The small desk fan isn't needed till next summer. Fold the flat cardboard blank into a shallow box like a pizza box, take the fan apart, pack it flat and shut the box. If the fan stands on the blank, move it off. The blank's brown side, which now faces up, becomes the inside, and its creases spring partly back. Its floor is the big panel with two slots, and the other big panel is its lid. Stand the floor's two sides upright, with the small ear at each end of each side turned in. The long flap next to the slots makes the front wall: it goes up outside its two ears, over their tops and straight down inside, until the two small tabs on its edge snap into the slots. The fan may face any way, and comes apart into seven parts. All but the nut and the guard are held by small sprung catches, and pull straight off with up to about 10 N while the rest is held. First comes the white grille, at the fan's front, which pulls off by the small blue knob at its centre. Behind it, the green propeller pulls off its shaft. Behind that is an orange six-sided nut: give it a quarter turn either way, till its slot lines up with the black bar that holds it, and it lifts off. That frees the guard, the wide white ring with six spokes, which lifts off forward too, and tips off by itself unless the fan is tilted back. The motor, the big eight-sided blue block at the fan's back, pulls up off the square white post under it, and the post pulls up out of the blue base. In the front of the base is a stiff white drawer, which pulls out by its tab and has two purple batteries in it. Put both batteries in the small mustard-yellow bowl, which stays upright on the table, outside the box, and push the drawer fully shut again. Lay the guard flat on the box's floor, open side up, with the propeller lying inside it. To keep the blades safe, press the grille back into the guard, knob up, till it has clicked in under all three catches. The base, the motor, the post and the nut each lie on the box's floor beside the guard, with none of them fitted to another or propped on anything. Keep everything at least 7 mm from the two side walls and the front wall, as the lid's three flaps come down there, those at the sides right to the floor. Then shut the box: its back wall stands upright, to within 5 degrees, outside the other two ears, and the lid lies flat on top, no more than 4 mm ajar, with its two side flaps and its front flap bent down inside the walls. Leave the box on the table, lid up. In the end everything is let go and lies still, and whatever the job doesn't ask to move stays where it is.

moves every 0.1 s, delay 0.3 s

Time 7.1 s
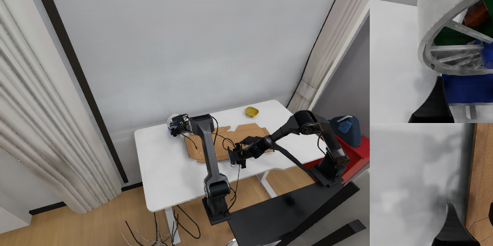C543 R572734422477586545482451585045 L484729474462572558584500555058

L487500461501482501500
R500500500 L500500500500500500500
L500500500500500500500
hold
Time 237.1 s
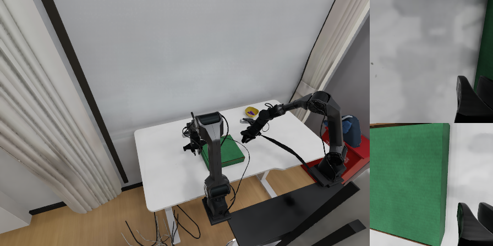C543 R591721443465593498590535528019 L515723421510599503595490529020

R539471501499499497507 L473466478497500500507
R525488499499499497500 L484484484
R515500498499500497500 L492497488
R512504500 L493500490
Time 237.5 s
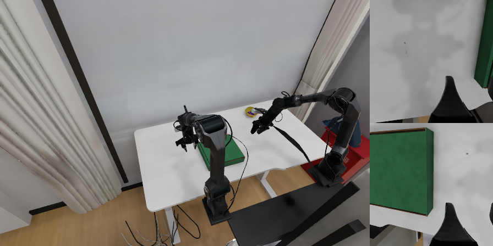C543 R604703445464593498589536528044 L505706415511599503595489530044

R511503501 L493501491
R510503501 L493501492
R508502501 L494501493
R505501500 L497501495
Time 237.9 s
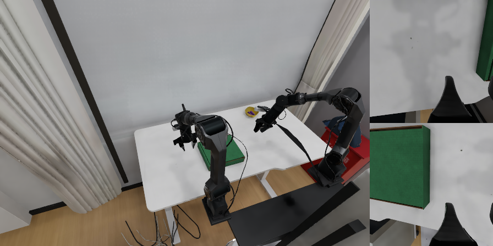C543 R606701445465593497589535528044 L504703414511599502595489529044

R502501500 L499501497
L500501498
L500501498
hold
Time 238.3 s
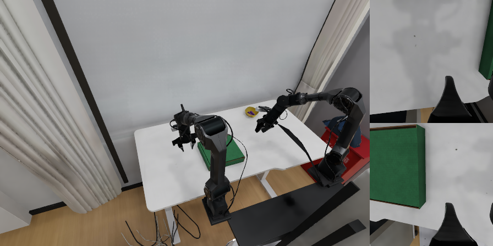C543 R608702445466594497590533528044 L502703412510599501595490530044

hold
hold
hold
hold
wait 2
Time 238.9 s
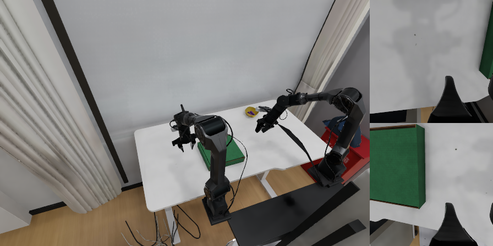C543 R609702445466594497590533528044 L502703412511599501595490530044

hold
hold
hold
hold
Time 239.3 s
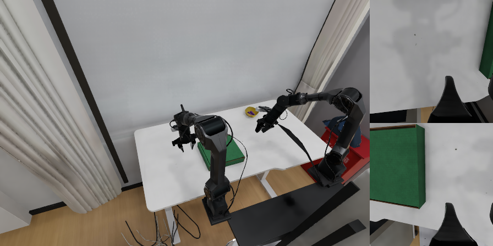C543 R609702445466594497590533528044 L502703412511599501595490530044

hold
hold
hold
hold
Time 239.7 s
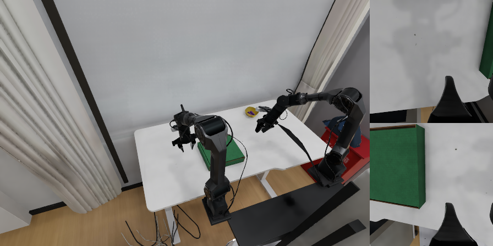C543 R609702445466594497590533528044 L502703412511599501595490530044

done
